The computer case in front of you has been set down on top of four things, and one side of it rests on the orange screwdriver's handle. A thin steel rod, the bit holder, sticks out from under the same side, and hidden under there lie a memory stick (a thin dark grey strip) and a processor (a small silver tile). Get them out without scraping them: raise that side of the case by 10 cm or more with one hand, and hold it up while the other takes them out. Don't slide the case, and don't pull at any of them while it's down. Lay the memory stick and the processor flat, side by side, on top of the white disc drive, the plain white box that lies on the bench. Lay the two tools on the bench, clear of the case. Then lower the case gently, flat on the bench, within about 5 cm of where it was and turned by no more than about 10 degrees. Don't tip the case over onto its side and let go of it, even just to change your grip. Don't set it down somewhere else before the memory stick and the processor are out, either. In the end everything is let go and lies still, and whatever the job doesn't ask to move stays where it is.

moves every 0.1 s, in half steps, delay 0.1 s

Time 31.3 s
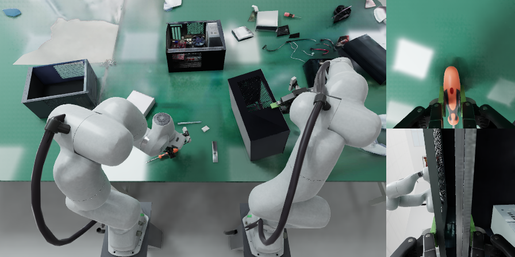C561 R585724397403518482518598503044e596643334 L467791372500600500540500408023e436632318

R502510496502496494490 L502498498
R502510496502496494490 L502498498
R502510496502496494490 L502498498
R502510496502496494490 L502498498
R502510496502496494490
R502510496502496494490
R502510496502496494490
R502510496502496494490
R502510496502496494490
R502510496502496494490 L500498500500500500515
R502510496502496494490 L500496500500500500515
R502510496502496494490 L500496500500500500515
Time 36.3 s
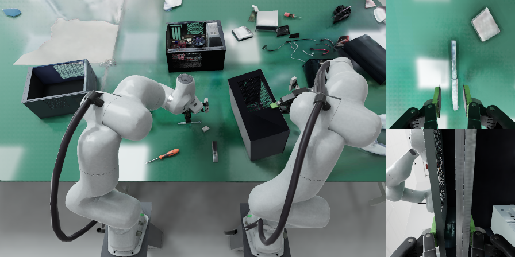C561 R585724397403518482518598503044e596643335 L490787420500600500508500400030e443648342

R502510496502496494490 L500520492
R502510494502496494490 L499524490
R502510496502496494490 L502526492
R502510494502496494490 L502526494
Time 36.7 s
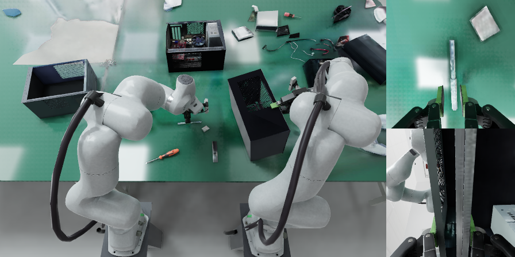C561 R585724397403518482518598503044e596643335 L489788419499600499508499400029e443648343

R502510494502496494490 L504528498
R502510496502496494490 L504526500
R502510496502496494490 L504524502
R502510494502496494490 L504522502
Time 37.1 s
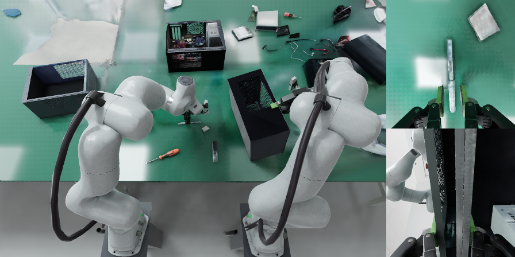C561 R585724397403518482518598503044e596643335 L489790419499600498508499400029e443649343

R502510494502496494490 L506518502
R502510494502496494490 L506516502
R502510494502496494490 L506514504
R502510494502496494490 L506514504
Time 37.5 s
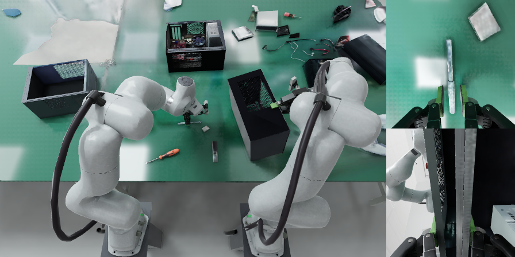C561 R585724397403518482518598503044e596643335 L489790419499600499508499400029e444650344

R502510494502496494490 L504514502
R502510496502496494490 L502510500
R502510494502496494490 L500506500
R502510494502496494490
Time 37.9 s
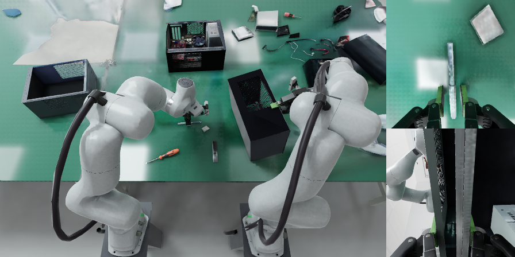C561 R585724397403518482518598503044e596643335 L490792419500600499508499400029e444650344

R502510496502496494490
R502510494502496494490 L500496500
R502510494502496494490 L500496498
R502510494502496494490 L500496498
R502510496502496494490 L500496498
R502510494502496494490 L500496498
R502510494502496494490 L500496500
R502510494502496494490 L500496500
R502510496502496494490 L500496500500498502472
R502510496502496494490 L500496500500498502472
